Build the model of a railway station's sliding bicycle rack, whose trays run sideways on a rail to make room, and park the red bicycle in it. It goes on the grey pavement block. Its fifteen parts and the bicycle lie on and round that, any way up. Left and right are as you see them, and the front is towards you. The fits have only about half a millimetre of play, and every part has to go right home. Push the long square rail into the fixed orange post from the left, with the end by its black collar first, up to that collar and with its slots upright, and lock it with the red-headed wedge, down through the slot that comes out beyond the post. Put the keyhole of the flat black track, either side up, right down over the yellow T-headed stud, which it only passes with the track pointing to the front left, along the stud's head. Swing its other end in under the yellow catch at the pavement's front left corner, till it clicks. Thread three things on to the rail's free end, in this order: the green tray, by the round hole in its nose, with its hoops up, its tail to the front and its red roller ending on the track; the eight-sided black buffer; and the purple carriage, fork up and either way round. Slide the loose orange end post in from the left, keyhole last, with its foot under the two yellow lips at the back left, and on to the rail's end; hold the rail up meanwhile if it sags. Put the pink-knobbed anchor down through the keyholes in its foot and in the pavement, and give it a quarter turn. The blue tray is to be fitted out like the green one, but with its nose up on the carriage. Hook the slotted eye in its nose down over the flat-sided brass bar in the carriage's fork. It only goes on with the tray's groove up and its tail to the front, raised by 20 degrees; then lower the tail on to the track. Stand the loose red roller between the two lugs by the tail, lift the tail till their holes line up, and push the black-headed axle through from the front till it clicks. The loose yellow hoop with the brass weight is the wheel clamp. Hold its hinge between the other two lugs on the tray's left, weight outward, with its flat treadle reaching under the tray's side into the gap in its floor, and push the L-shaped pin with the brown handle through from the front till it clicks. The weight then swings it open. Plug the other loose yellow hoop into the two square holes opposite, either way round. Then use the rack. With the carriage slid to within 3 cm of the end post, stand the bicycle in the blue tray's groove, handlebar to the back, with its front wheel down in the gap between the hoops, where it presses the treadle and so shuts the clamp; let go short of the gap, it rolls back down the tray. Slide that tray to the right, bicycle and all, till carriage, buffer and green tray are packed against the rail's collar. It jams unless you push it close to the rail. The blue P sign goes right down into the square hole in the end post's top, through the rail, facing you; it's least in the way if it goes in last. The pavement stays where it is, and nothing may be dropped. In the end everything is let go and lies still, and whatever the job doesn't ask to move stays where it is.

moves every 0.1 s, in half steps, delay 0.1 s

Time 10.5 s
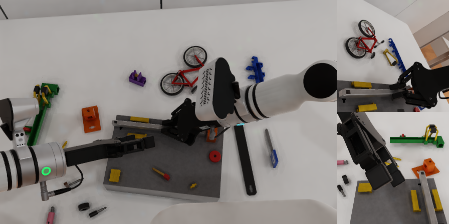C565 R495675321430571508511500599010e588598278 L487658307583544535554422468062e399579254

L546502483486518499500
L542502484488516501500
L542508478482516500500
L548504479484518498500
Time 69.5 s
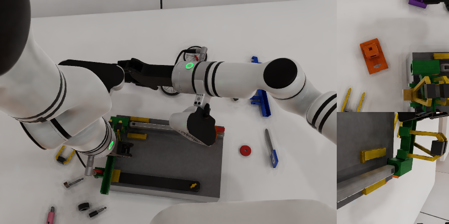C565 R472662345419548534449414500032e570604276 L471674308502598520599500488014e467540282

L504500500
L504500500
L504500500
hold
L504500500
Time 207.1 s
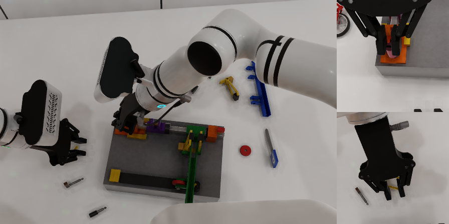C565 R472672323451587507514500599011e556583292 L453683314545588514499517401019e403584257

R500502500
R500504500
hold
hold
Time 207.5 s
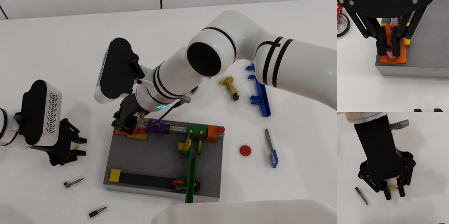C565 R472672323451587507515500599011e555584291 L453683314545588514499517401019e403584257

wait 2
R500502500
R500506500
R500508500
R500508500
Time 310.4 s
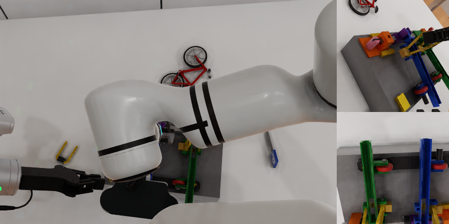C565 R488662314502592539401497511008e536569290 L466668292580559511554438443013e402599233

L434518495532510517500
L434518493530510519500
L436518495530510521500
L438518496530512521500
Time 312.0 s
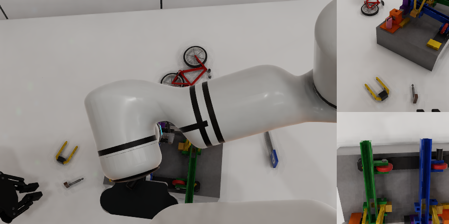C565 R488662314502592539401497511008e536569290 L436677290561572532548498412013e399596217

L492502499
L494500499
hold
hold
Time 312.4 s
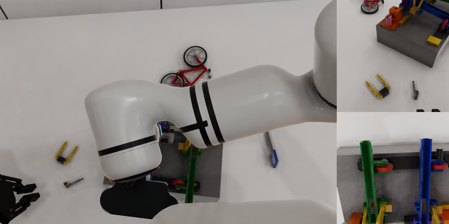C565 R488662314502592539401497511008e536569290 L435677289561573532547499412013e400597217

L519514514
L538526522
L544524521
L535520516
L529520515
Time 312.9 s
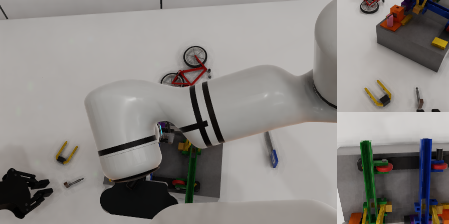C565 R488662314502592539401497511008e536569290 L440681293560573532547500412013e401599219

L525520513
L517514508
L516512506
L512512505
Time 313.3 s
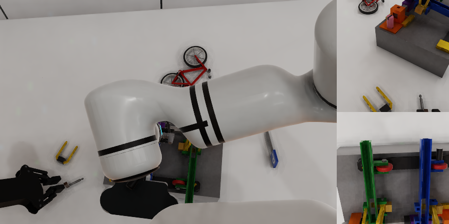C565 R488662314502592539401497511008e536569290 L444684295560573532547500412013e403602221

L512512505
L512512503
L512512503
L510510503
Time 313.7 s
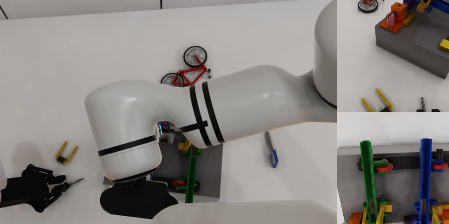C565 R488662314502592539401497511008e536569290 L446687296560573532547500412013e404603222

L508508503
L506506501500500502487
L504504500500500502487
L504500498500500500495
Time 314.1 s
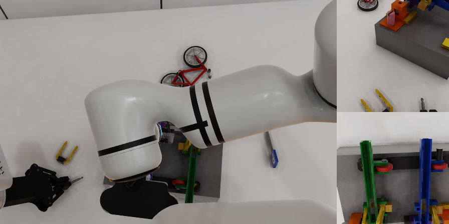C565 R488662314502592539401497511008e536569290 L447688297560573532547500412005e405603222

hold
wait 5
L506466501498496498496
L512432501497492494496
L520434504497482490496
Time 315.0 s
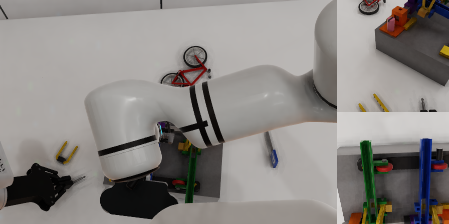C565 R488662314502592539401497511008e536569290 L450681297561572533550497414004e404602219

L528452505493470485496
L536466502494470483496
L538472502494470481496
L540476502492470479496
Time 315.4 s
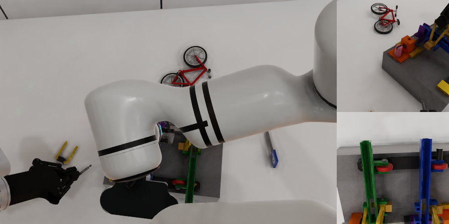C565 R488662314502592539401497511008e536569290 L456673298561567543568485428005e404601212

L542478502492470479496
L542482504492470477496
L542482504493472475496
L540484504493472475496
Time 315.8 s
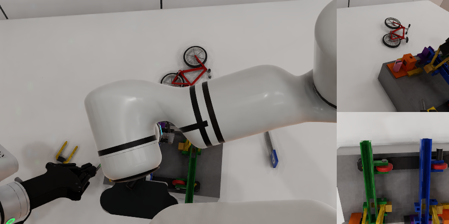C565 R488662314502592539401497511008e536569290 L465669299561559552578468446005e409604204

L542482504493472475496
L542484504493472473496
L540486506493472473496
L540494506491474473496
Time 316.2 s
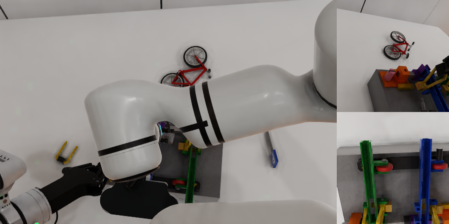C565 R488662314502592539401497511008e536569290 L473666300560551562579450465005e417607198

L542496506493476473496
L524498502496484483496
L516510502497488488496
L514516505497490488496
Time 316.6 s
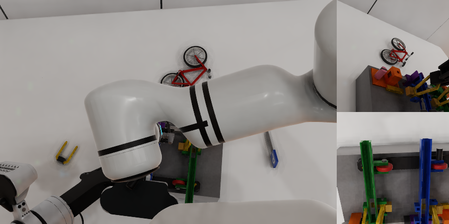C565 R488662314502592539401497511008e536569290 L478665301558546567576440475005e424610195

L518518502495490487496
L514514503497492490496
L510512503499494492496
L506512503
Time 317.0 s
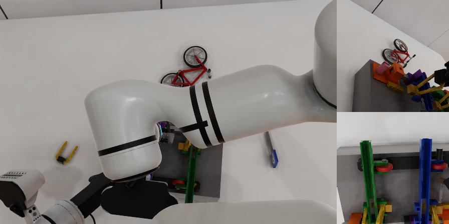C565 R488662314502592539401497511008e536569290 L482668301558543569572434481005e430612194

L504514502
L504514504
L502510504e489500509
L502504504e485498509
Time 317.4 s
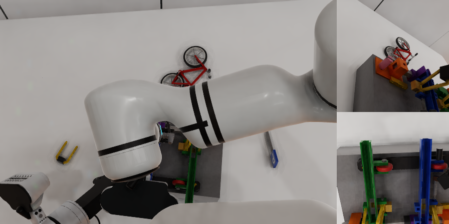C565 R488662314502592539401497511008e536569290 L483671302557542570572433482005e432613195

L500506500
L498504500
hold
hold
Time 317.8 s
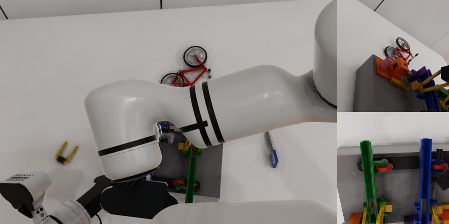C565 R488662314502592539401497511008e536569290 L483671302557542570572433482005e431613196

hold
L498502498
L498504498
L500502500
hold
L500500504
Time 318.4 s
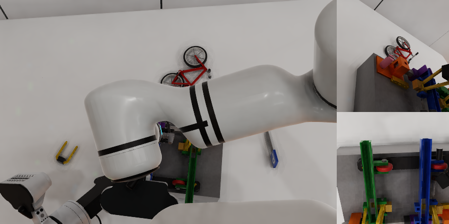C565 R488662314502592539401497511008e536569290 L483672302558542570572433482005e430613196

L500498504
L500498504e485498507
L499498506e483496506
L500500504
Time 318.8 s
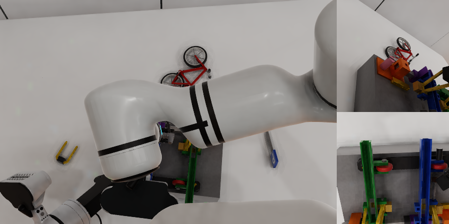C565 R488662314502592539401497511008e536569290 L483672303557542570572433482005e429613197

L502500504
L502500504
L502500504
hold
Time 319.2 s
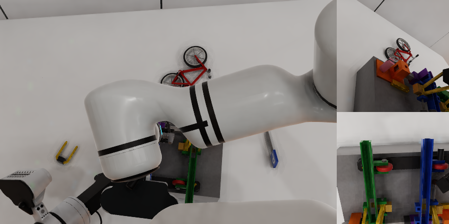C565 R488662314502592539401497511008e536569290 L483671303558542570572433482005e428613197

hold
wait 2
L500500502
L500500504
L500500504
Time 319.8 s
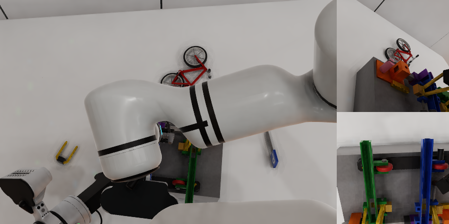C565 R488662314502592539401497511008e536569290 L483671304558542570572433482005e428613198

L500500504
L499500506
L499500506
L499498506
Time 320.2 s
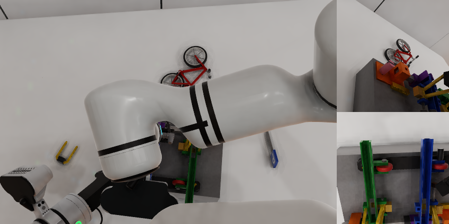C565 R488662314502592539401497511008e536569290 L483671305558542570572433482005e428613199

L498500504
L498500502
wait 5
L499500506
L499498510
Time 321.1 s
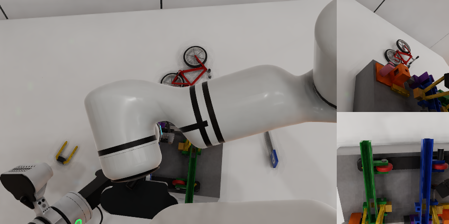C565 R488662314502592539401497511008e536569290 L483671305558542570572433482005e427613200

L499498512502502500496
L501500510
L501500510
L501498510
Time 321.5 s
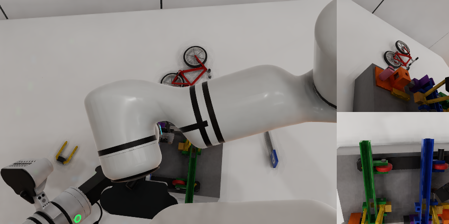C565 R488662314501592539401497511008e536569290 L483671307559542570572433480005e427614201

L501498508
L499500508
L499500508
L499500506e489498509
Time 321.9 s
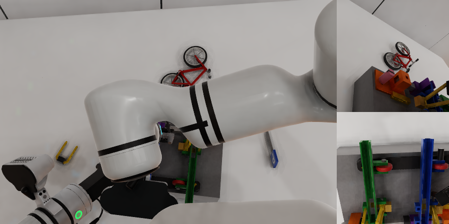C565 R488662314501592539401497511008e536569290 L483671309559542570571433480005e426614203

L500500504e489498507
hold
hold
hold
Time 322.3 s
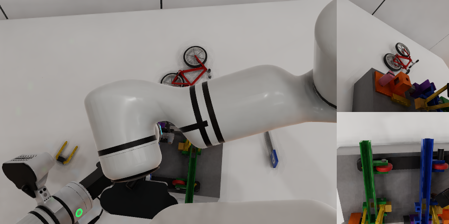C565 R488662314501592539401497511008e536569290 L483671309558542570571433480005e425614203

R502500500500500500514
R502500500500500500510
R500500500500500500507
hold
hold
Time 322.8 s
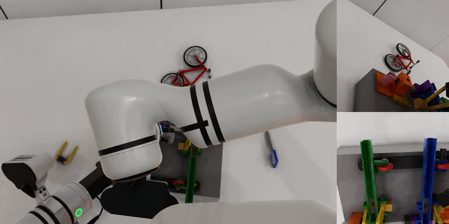C565 R489662314502592539401497511017e537569290 L483671309558542570572433480005e425614203

hold
R499484492
R497470486
R497466488
R499472492
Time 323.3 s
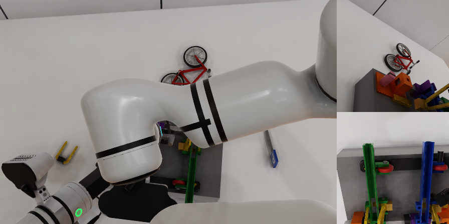C565 R489658311502592538401497511017e536567290 L483671309558542570572433480005e425614204

R498478496
R496488498 L502500504
R498496500 L501498506
L501498508
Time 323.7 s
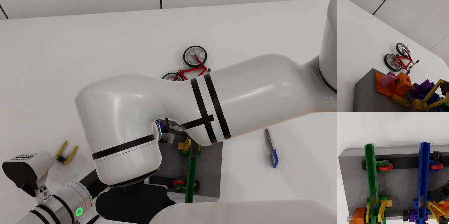C565 R488656311502592539401497511017e536565291 L483671310558542570571433481005e425614204

L501498508
L501498510
L501498508
L499498506
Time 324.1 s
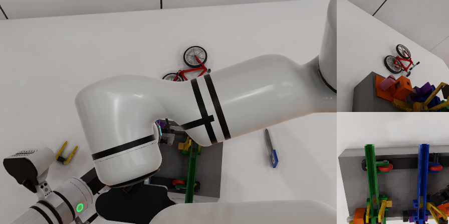C565 R488656311502592539401497511017e536565291 L484670311558542570571433480005e424614205

Re498490500 L500498504
Re498490500 L500498500
L498500498
L498500496
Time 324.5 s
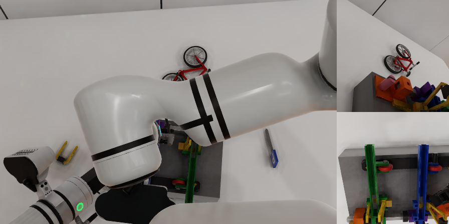C565 R488655311502592539401497511017e536564291 L483670311558542570572433480005e424614205

L499500492
L499500494
hold
hold
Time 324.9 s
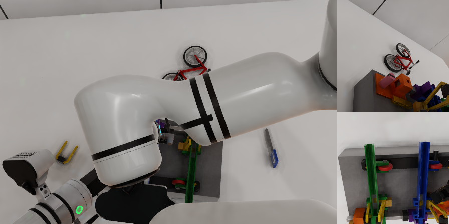C565 R488655311502592539401497511017e536564291 L483671310558542570572433480005e424614204

hold
R506488517499510510500 L500498500500500500514
R513478533496522522500 L500498500500500500506
R518488542496526524500 L482488480
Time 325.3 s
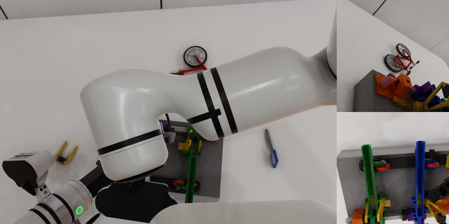C565 R489653314497593538402490518017e540563293 L483671310558542570571433480012e424613203

R518504540496524524500 L464476460
R512508521497514514500 L467484468
R513512526494518516500 L456498479500502516500
R511518531492522521500 L442502482503504528500
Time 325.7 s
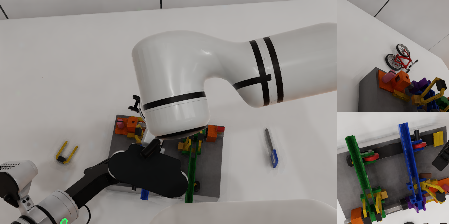C565 R491654319491593536407479530017e550565296 L478668305558543570573434480010e421610199

R522520542492526523500 L429512487502506536528
R520522540492528523500 L433518489500508538528
R520524540490528523500 L432514495502512540518
R520526538490526523500 L434514495502514538500
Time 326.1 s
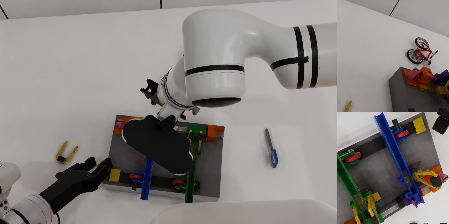C565 R494658327481593533419467548017e561569297 L464671302548556568585453477036e411603198

R520530540490526523500 L434514497502514538500
R520534538488526523500 L434514497500512538500
R519542534488524521500 L444512498499512534500
R517546528488520515500 L456510497499510526500
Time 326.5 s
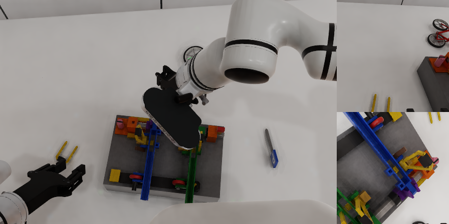C565 R497663335472591530435459564017e570575295 L451674301537568564593478469037e407599199

R512542519491516511500 L464506500500508520500
R505528511493510509500 L476502502499506514500
R502514502496504504500 L478502502499506512500
R500506498 L480502502499506512500
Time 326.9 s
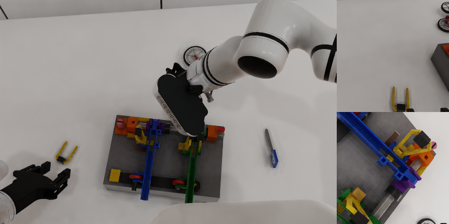C565 R499670339468590528444458572017e572580293 L443676300531573561593490464037e406598200

R498502496 L478502502499504510500
L484500502501504508500
L484502500501504508500
L484502500499504508500
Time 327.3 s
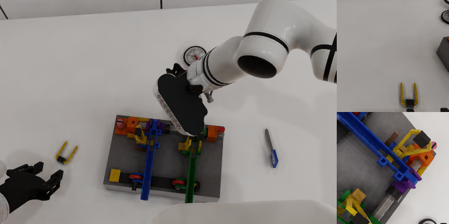C565 R499670339468590528445458572017e572580293 L440677300528575560592495462037e404598201

L484502500499504508500
L486500503499502508500
L492500503
L502496504e493494507
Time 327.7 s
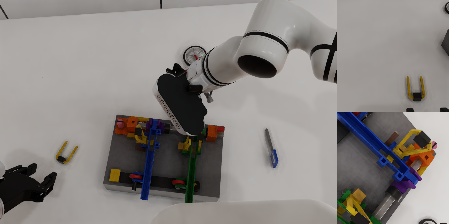C565 R499670339468590528444458572017e572581293 L437678299525578558592500460037e404597201

L504496504e493494505
L502498502
L502498504
L502498504
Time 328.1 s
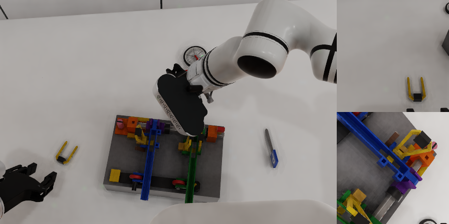C565 R499670339468590528445458572017e572581293 L437678299525577558592500460037e403597202

hold
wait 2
L510516523
L518528542502502500500
L522524538
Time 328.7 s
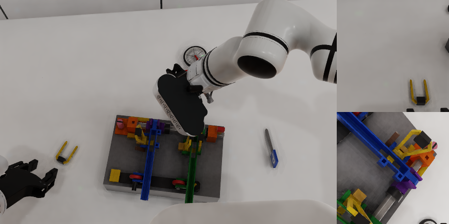C565 R499670339468591528445458572017e572581293 L438680304525577559592501460037e404599205

L517522530
L513522526
L514520522
L510512517
